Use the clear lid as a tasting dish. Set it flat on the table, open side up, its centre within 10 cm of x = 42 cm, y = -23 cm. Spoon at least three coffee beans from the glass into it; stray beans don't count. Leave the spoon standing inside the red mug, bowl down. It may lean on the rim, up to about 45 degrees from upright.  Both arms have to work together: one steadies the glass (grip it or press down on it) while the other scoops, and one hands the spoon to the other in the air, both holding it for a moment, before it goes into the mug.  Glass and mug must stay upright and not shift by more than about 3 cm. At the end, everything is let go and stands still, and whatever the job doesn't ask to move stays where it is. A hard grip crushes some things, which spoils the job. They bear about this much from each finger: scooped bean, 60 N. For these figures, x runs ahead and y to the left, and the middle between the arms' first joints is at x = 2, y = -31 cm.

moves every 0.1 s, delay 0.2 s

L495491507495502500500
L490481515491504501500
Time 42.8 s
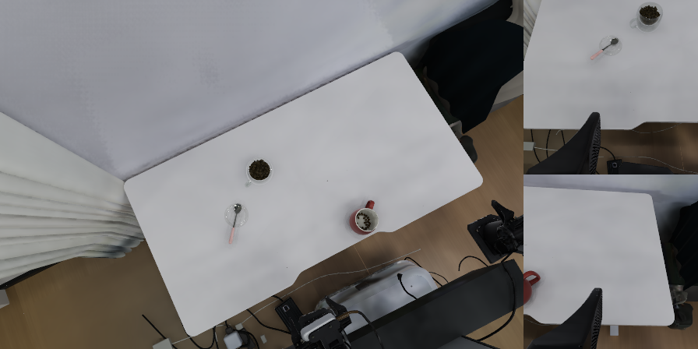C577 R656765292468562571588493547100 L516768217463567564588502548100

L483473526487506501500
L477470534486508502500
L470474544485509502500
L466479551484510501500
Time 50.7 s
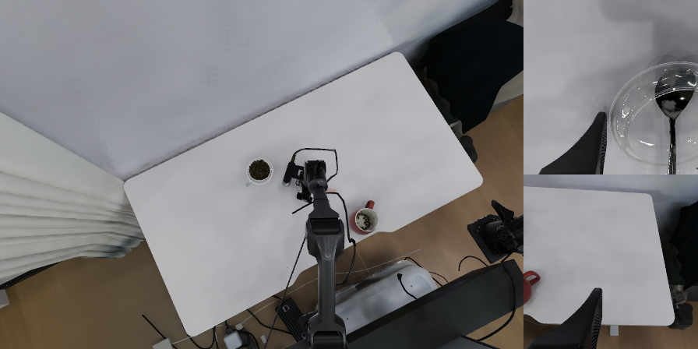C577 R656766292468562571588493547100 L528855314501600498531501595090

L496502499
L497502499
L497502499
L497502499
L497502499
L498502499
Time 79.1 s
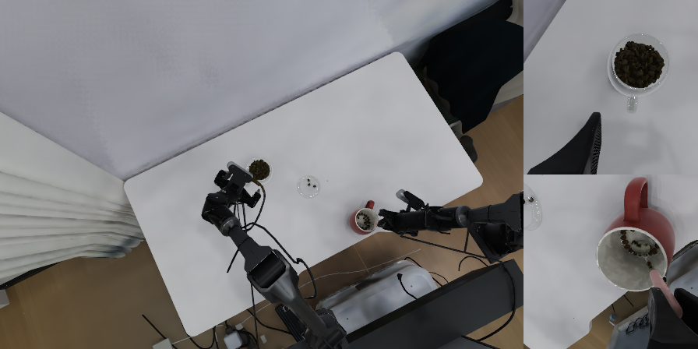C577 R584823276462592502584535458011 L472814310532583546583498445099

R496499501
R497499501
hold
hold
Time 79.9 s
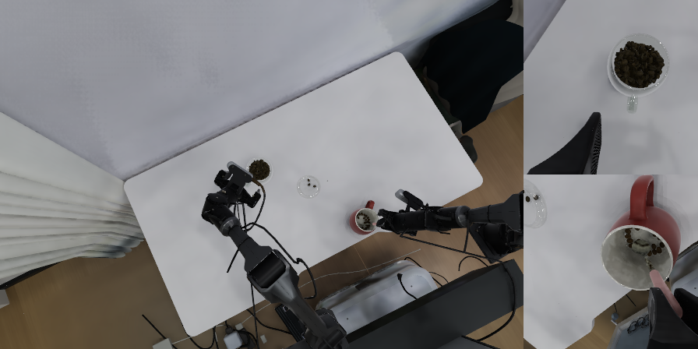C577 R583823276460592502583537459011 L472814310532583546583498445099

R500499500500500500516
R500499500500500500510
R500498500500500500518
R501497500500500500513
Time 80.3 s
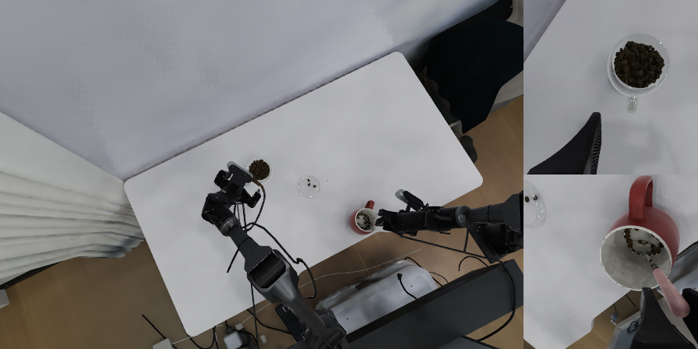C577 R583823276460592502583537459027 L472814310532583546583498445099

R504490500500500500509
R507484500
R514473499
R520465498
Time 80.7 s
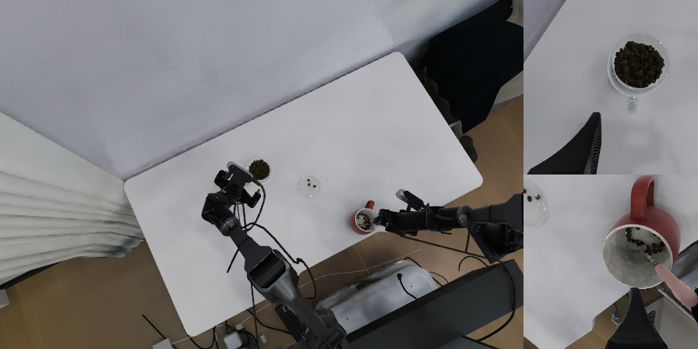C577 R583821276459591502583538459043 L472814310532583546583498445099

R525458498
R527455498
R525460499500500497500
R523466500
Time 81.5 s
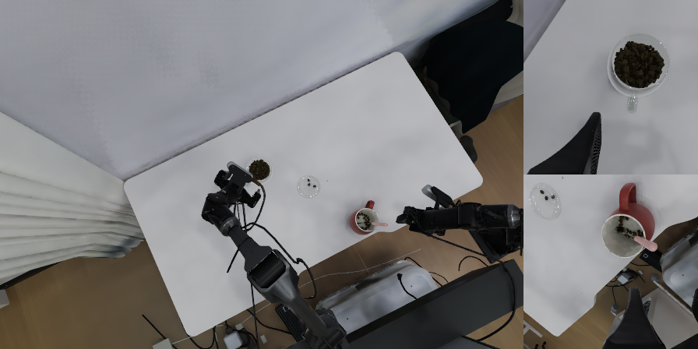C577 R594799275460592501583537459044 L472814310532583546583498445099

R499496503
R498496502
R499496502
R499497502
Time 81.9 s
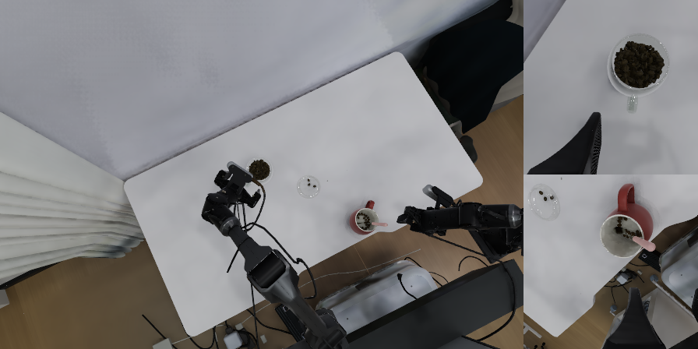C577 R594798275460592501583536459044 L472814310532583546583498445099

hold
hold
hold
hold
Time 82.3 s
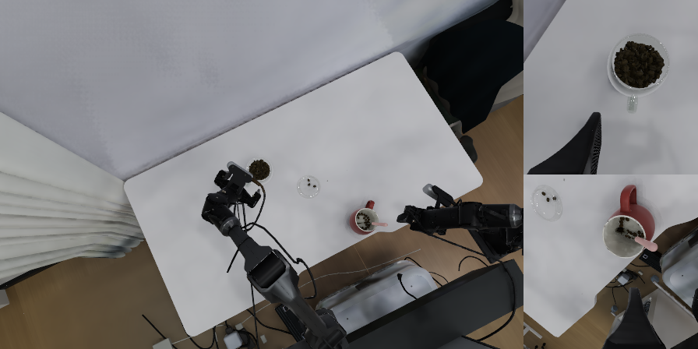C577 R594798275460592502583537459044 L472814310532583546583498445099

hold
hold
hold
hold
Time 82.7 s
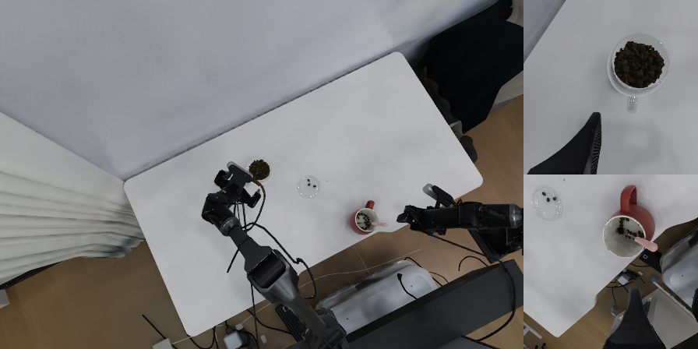C577 R594798275460592502583537459044 L472814310532583546583498445099

hold
hold
hold
hold
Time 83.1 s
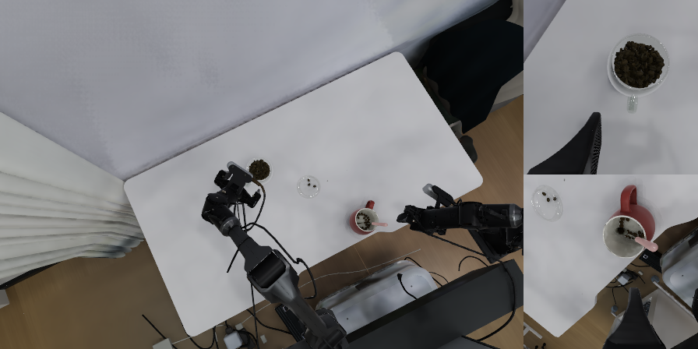C577 R594798275460592502583537459044 L472814310532583546583498445099

hold
hold
hold
hold
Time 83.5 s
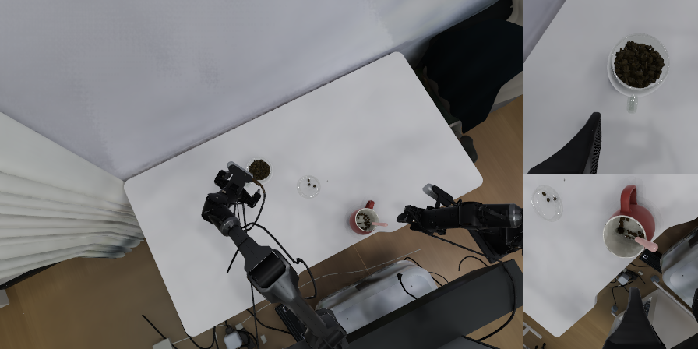C577 R594798275460592502583537459044 L472814310532583546583498445099

done
